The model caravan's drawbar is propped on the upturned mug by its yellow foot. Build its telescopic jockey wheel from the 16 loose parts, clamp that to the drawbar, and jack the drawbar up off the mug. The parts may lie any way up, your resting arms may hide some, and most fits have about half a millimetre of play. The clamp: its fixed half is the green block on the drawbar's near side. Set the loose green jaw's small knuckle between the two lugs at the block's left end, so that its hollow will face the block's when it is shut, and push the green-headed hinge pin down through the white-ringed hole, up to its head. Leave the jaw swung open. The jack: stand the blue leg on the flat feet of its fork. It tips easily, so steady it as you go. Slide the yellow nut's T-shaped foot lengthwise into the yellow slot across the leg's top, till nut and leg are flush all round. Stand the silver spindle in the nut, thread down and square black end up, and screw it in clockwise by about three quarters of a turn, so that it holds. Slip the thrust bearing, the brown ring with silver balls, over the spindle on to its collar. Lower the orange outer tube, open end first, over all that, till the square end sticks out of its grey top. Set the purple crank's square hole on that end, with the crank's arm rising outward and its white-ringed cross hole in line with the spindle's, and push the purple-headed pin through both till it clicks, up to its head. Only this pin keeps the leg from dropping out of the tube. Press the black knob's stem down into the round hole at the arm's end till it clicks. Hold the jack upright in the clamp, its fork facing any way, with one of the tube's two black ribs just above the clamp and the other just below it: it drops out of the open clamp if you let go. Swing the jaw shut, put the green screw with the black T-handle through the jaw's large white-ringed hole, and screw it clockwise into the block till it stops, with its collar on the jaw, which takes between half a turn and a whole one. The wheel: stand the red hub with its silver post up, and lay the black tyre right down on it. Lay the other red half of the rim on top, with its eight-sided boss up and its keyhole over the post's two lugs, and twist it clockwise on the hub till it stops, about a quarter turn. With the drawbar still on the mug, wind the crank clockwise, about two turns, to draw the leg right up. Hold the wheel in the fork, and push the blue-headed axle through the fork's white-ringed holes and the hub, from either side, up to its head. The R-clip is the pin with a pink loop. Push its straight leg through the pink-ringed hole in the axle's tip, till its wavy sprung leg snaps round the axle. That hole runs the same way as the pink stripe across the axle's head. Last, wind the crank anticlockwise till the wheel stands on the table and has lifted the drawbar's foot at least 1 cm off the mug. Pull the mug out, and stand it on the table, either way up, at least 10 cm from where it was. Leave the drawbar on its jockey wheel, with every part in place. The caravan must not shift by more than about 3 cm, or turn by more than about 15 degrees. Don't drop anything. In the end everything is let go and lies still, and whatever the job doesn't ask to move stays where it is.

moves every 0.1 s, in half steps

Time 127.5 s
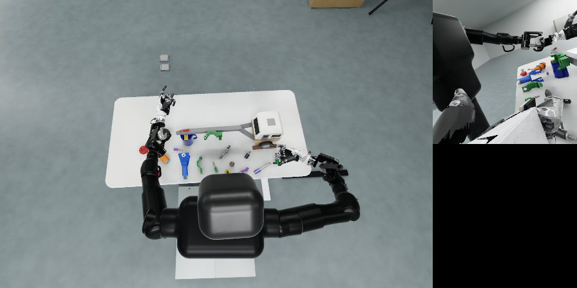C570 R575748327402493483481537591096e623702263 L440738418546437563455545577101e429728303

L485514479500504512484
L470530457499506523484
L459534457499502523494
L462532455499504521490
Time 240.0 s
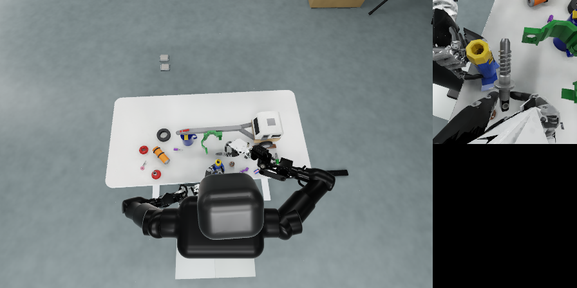C570 R516766334439577481471501596015e608711291 L506783324525524594596502474032e409745266

R501478479473516516490
R502480478471516515490
R501480479472516518490
R502482482473516516490e512476493
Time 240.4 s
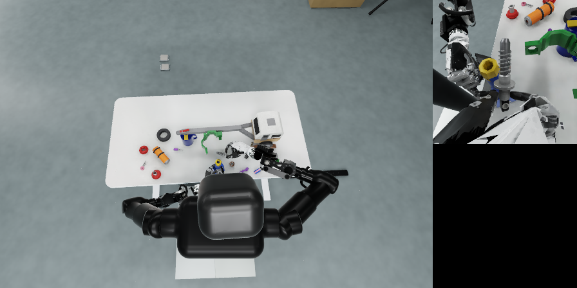C570 R516762329427563474482519597015e610710288 L506783324525524594596502474032e409745266

R503484481471516515490e510470495
R500474488475516517490
R499478487475516517490
R499484483473516516490
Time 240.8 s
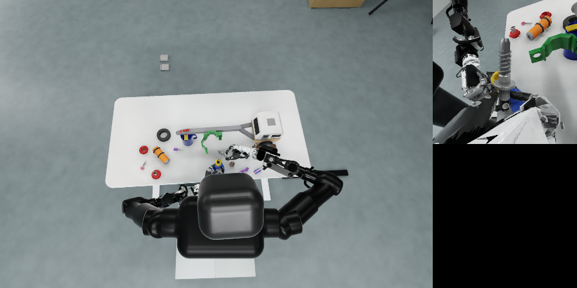C570 R515757327418549472489534593015e612707287 L506783324525524594596502474032e409745266

R499486483470516517490e508478495
R499488483470514517490e507474497
R499478494476514515490
R498484492473516516490
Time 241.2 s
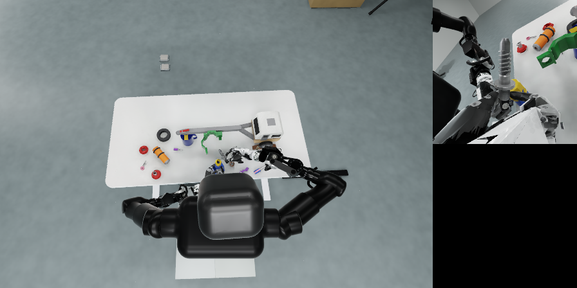C570 R514753323409532472493553585015e613704286 L506783324525524594596502474032e409745266

R498488489470516517490
R499490487469516516490e506488494
R500490488471514515490e505484496
R499484494475514517490
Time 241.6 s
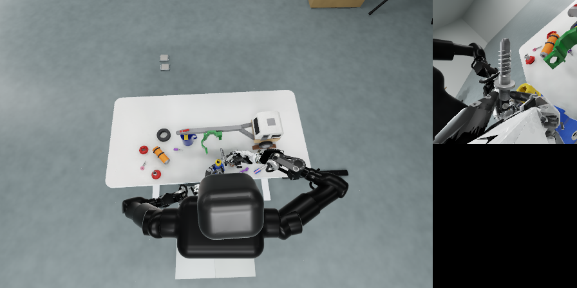C570 R513750321403512479494571570015e614703284 L506783324525524594596502474032e409745266

R497486493472514518490
R496492491470514517490
R496492491470514517490
R496492491469514516490e503496495
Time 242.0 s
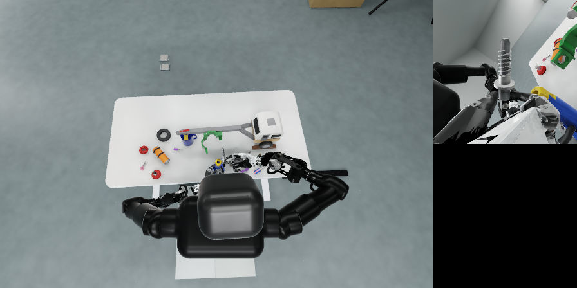C570 R512747319401496488490584553015e615704282 L506783324525524594596502474032e409745266

R495492492470514517490e502494497
R495486497473514516490
R496490495470512517490
R497492493469512518490
